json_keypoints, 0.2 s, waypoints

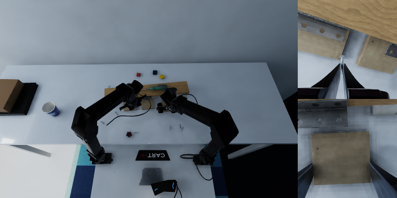R 303 -108 14, 40 4 -91, 12 -99 1, 80. L 292 99 49, 15 -12 -98, 42 -89 17, 4. Camera -145 6 933, 49 1 -87, 1 -100 -1
{"right": {"points": [254.8, -113.0, 124.2, 297.4, -59.0, 14.0, 308.8, -157.8, 14.9]}, "left": {"points": [274.1, 113.6, 167.1, 297.1, 88.8, 51.4, 286.9, 110.2, 47.3]}}

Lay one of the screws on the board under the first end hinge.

{"right": {"points": [264.3, -106.8, 125.7, 310.5, -72.4, 16.3, 316.8, -131.1, 16.5]}, "left": {"points": [279.4, 125.1, 165.4, 300.9, 98.0, 50.0, 293.2, 117.6, 45.9]}}
